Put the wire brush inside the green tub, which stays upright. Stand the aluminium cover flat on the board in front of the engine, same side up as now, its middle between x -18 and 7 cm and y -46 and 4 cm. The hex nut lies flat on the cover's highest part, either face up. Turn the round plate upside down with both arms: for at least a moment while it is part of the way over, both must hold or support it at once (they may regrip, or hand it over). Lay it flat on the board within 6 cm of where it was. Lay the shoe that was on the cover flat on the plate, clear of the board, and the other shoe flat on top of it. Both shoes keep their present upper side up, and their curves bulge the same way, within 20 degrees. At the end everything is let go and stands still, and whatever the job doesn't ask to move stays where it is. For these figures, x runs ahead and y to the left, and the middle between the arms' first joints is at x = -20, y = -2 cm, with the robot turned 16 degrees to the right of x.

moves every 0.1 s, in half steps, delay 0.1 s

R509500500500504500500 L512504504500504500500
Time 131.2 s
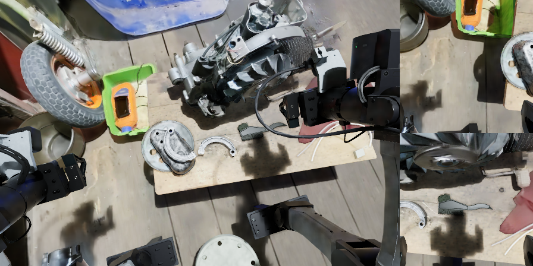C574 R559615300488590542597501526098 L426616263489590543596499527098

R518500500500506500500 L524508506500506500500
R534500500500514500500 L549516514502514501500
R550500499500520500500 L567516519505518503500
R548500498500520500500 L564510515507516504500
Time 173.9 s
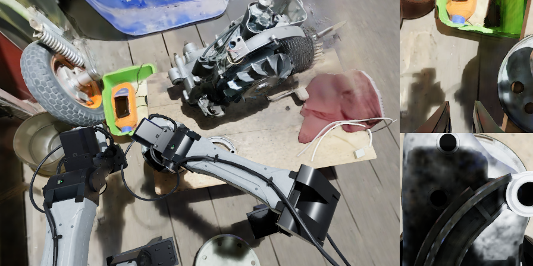C574 R477666285477594524577502564093 L436659278487591539594499533021

R576510479499504497490
R570512482498504495490
R572512483 L508502497
R576516479500504496490 L516504495
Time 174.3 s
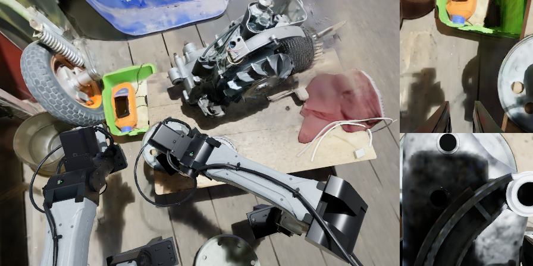C574 R486665283477594525578502563093 L436659278487591539594499533021

R589518476498504495490 L522506493
R590516484 L539510491
R590516488500502496490 L552514487
R588520487498502495490 L560516484
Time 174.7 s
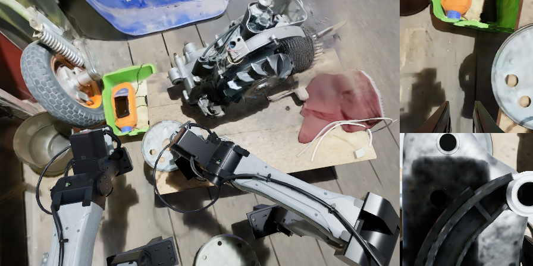C574 R500664280478594527580502560093 L442660276488592538595499532021

R588522492497500494490 L545530496502494501500
R590524497497500494490 L531544509502492501500
R590524497494498495490 L521556516502492501500
R587526498492496494490 L513552514497494501500
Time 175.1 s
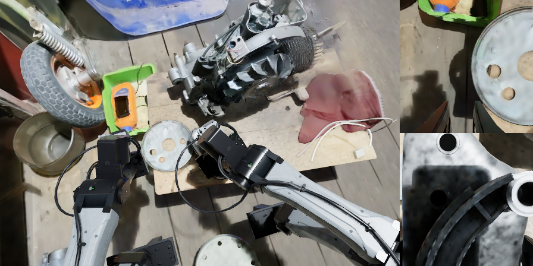C574 R514664281479593531583500556093 L450665276489591540595498531021

R583526500492494494490 L503546511495494502500
R580528503489494494490 L498534512
R580528503489492494490 L499524511
R577528504488490496490 L500518504
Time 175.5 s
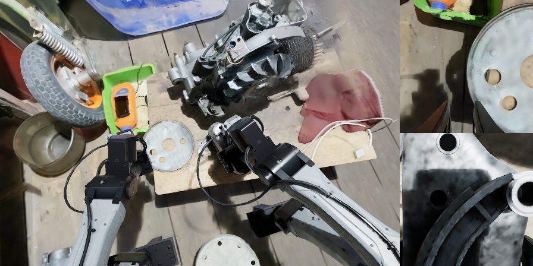C574 R530664285482592534585498552093 L451670277488591539594498533021

R572528504490488497490 L500512504
R571532503489488499490 L500512504
R569534502488486501490 L502510505
R563536501488486501490 L502510505
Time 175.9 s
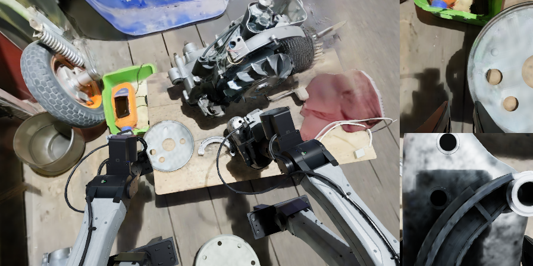C574 R545664289485593535587495549093 L451671277488591539594499533021

R532530494487484502490 L501508503
R511546488488484505490 L499504502
R498560486487486507490
R499570484486488506490
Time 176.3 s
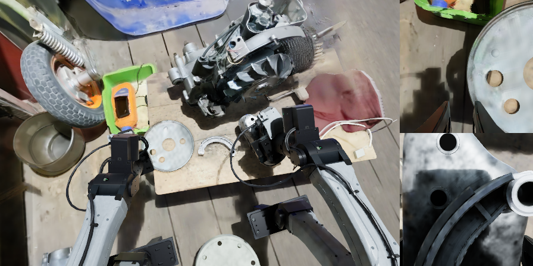C574 R553666291487592536586493550093 L451672278487591538594500534021

R499566481483490507490
R496554482485492508490
R491548482486494509490
R489546483487494507490
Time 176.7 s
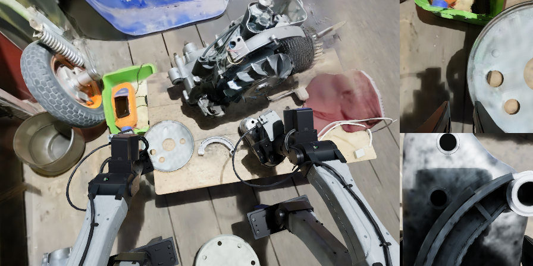C574 R555672291486593534585493552093 L451672278487591538594500534021

R488546480486494509490
R488546480485494508490
R487538482486494509490
R487534486486496509490
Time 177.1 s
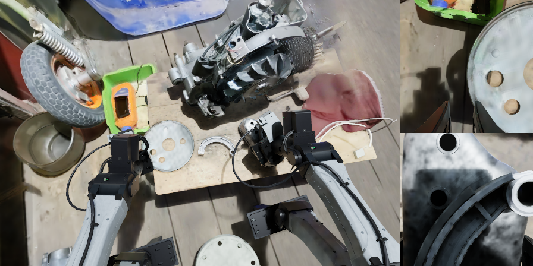C574 R555675291486593534585493552093 L451672278487591538594500534021

R485530490486496509490
R485528490486496509490
R486526488487496507514
R485522490489496508506
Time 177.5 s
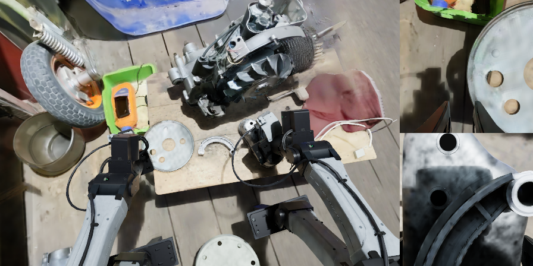C574 R555676292486593533585494553093 L451672278487591538594500534021

R485522490489496508505
R487524486487496507500
R487524486487496507500
R489520487489496508500
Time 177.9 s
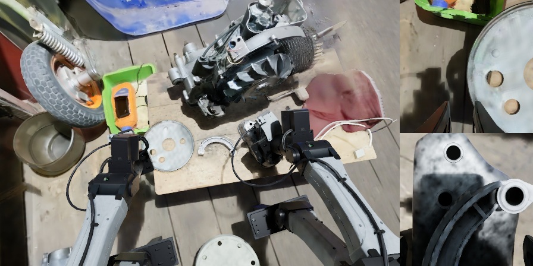C574 R555677292485593533585495553097 L451672278487591538594500534021

R492514489493498505500
R494510490494498503500
R496510491
R496508491
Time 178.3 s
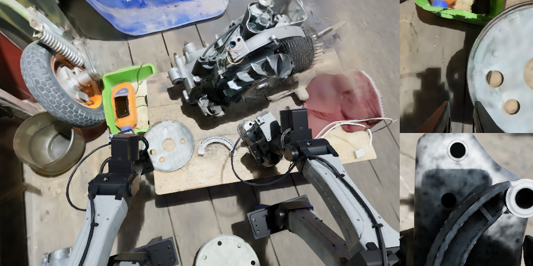C574 R554678292483594531584498554098 L451672278487591538594500534021

R497504492
R499504493
R501504494
R501504494
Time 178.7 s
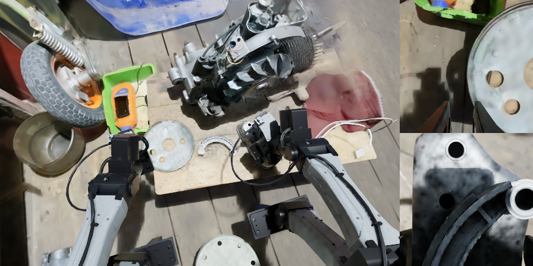C574 R553678291482594530584499554098 L451672278487591538594500534021

R503504495
R503504495
R502504496
R502504496
R502504496
R502504496
hold
